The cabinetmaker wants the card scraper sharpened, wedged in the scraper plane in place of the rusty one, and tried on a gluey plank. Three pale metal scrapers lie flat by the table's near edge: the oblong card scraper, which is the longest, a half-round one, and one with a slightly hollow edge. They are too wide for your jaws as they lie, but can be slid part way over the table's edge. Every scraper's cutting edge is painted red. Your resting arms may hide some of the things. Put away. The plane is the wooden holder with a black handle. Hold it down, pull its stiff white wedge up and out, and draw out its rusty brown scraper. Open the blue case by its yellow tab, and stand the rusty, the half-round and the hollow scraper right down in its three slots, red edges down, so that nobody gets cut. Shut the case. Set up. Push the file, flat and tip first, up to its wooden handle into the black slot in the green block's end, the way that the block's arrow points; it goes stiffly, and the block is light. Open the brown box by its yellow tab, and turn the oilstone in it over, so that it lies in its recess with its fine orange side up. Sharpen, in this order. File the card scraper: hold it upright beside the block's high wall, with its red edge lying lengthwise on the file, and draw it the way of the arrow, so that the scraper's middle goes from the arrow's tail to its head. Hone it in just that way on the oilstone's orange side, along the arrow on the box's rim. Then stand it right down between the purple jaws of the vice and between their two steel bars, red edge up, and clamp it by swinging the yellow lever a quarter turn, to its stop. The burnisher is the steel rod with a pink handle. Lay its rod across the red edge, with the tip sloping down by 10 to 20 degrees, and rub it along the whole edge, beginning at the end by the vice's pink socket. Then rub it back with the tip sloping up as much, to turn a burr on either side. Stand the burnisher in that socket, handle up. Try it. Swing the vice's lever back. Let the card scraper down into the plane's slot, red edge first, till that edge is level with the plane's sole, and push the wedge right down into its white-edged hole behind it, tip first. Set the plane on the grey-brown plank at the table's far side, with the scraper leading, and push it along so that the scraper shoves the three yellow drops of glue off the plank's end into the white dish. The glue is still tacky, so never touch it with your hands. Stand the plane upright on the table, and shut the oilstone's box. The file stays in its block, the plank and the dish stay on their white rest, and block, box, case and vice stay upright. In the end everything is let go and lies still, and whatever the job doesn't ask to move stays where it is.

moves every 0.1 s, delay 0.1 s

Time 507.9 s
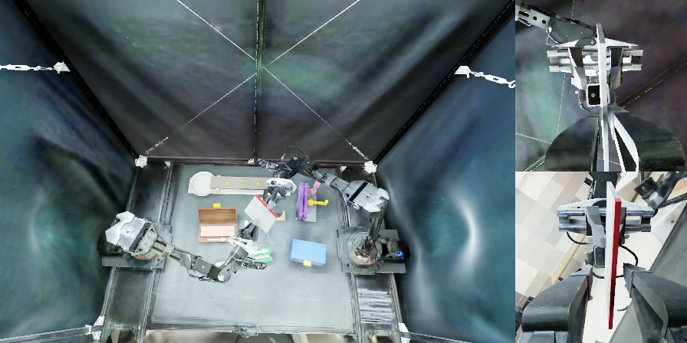C564 R506731329442493419447579530027 L500732320555507583447580528004

R501503500
R501504500
R501503500
R500504500
R501503500
R509504513 L497500496
R517505525 L495499492
R522507535 L494499489
R516509528 L495499489
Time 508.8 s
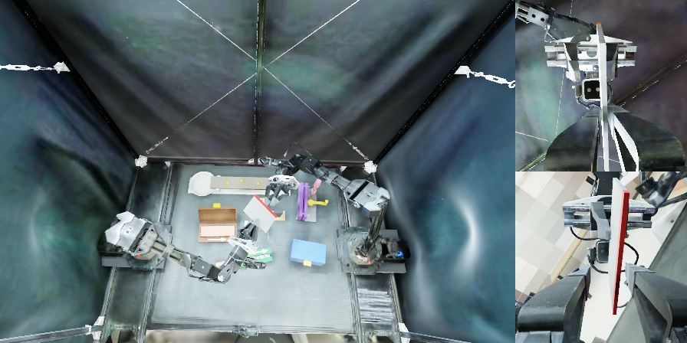C564 R510730333443493418446578531029 L499732320554507584447580528004

R511512505503498490500 L495505500498497505497
R508515485506497483500 L495510511496493510497
R508514472510497480500 L496514521494489514497
R509515466512498480500 L498517527493487515497
R510517465513499480500 L498519528491487516497
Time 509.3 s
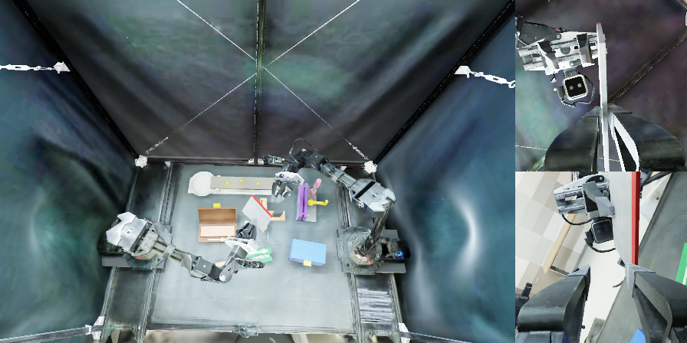C564 R515733334443509418459583538029 L497736322546517587434573520004

R512519468513500480500 L498520526490488516497
R514520471514501481500 L498521523488490516497
R516520474515502481500 L498521521488491516497
R518521478516504482500 L499521519486492516497
R519521481516505484500 L499521517485493516497
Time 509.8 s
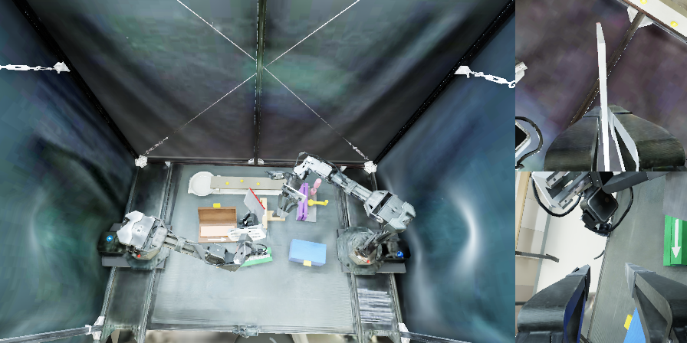C564 R520738322448542426481580558029 L495745333523540589415553498004

R520520486517506486500 L500521516484495515497
R521521489518506487500 L500522515483496515497
R522520493519508488500 L501521513482497514497
R522519496519509489500 L502520511481498513497
R522517500519509492500 L504519508480500511497
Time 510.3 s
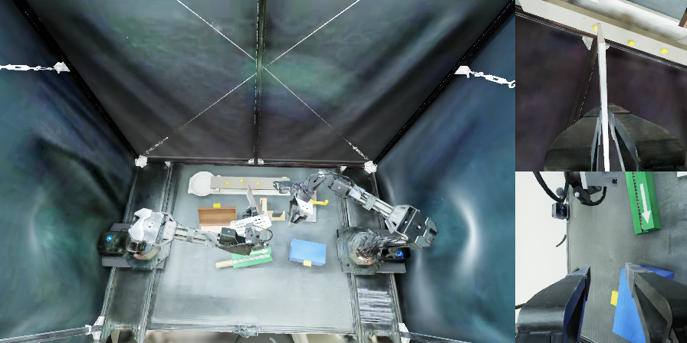C564 R529742317450569447501561579029 L494755340504563577405527483004

R522515503519509494500 L506518507480501510497
R521513506519510496500 L508517506479503508497
R520511508519511497500 L508516505478504507497
R518508511519511499500 L511514504478506505497
R517506513519510501500 L512512503478507504497
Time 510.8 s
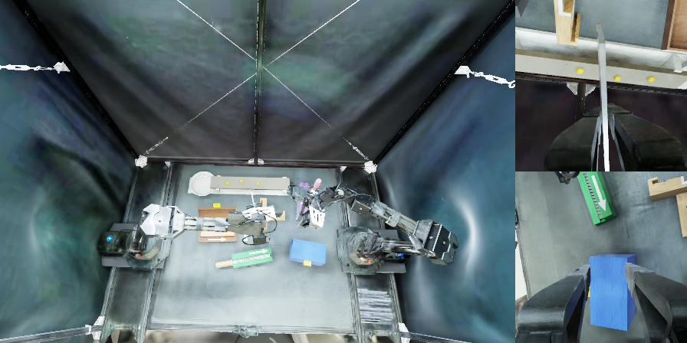C564 R538742319446582479516535592029 L496764344494583555402505481004

R516503514519509504500 L514509502478508502497
R515501515519510505500 L515507501478509501497
R513499514517509506500 L516505501479509498497
R510500512514507506500 L515504500482509497497
R506501511511505505500 L513502499485508496497
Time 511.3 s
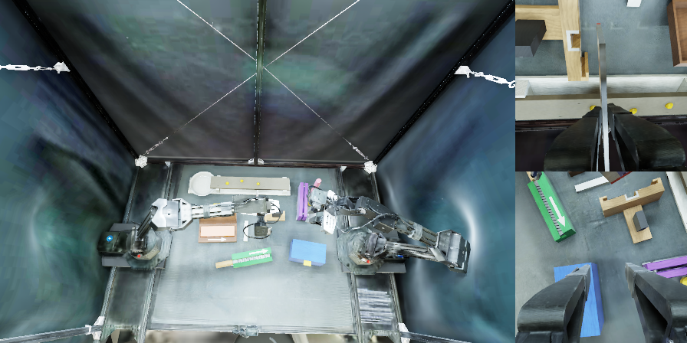C564 R546737323436576510528511595029 L501770346494596528400496494004

R504503509508504503500 L510503498491505496497
R502505507506503502500 L508505497495503497497
R501506506505503501500 L506505497497502498497
R500506506504502501500 L505506497498502498497
R500507505504502501500 L504506497498502498497
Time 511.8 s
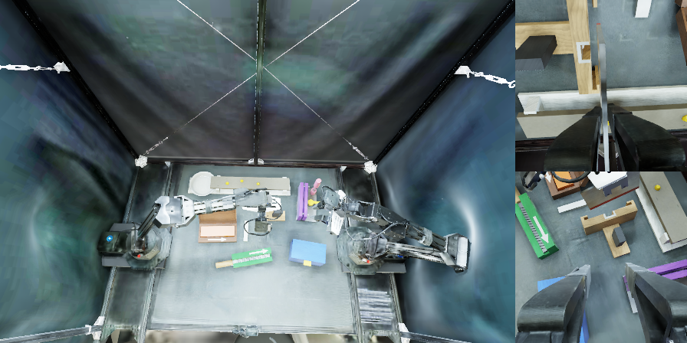C564 R549733326429567523532502595029 L503773346497598519400498499004

R500507506504503501500 L503507498498502498497
R498509505502502499500 L502506498
R496511503 L501503498
R496513503500501497500 L501501497
R496513503500501497500 L501499497
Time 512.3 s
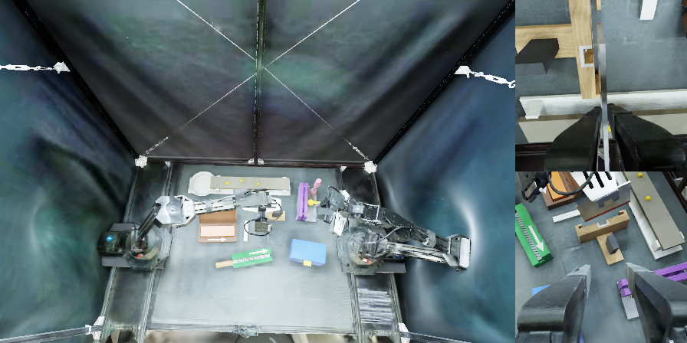C564 R551731327427562527534499594029 L504775346498598519400498500004

R495513502499500496500 L502499497
R495514502499500496500 L501499497
R495514502499500496500 L502499497
R495514503499500496500 L501499497
R495514503499501496500 L502499497
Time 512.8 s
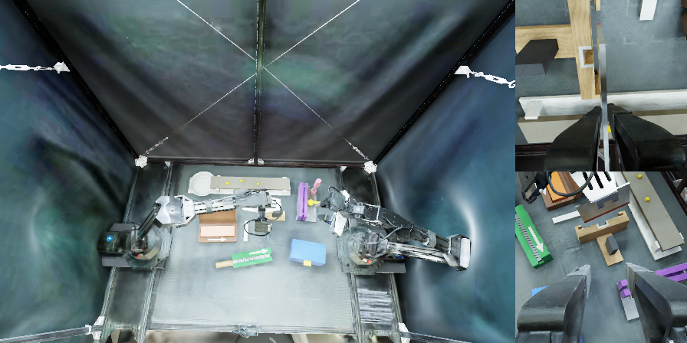C564 R551731327426562527534499594029 L504775346498598519400498500004

R495514503499501496500 L502499497
R496514503499501495500 L502499497
R495514503499500496500 L502499497
R495514503499500496500 L502499497
R495514503499501496500 L501498498
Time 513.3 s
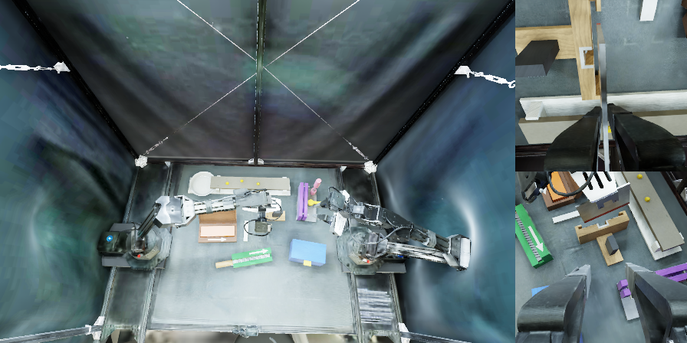C564 R551731327426562527534499594029 L504775346499598518400499500004

R496514504499501496500 L501498499
R496513504499501496500 L500498500
R496514503499501495500 L500498500
R496514503499501495500 L500498500
R495514503499501496500 L500498500
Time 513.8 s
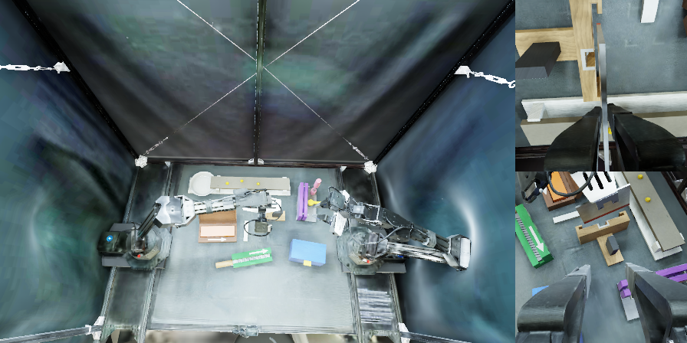C564 R551731327426562527534499594029 L504775346499598518400499501004

R495513503499501496500 L500498500
R495513502499500496500 L500498500
R495513502499500496500 L500498500
R495513502499500496500 L500498500
R495513503499501496500 L500498500
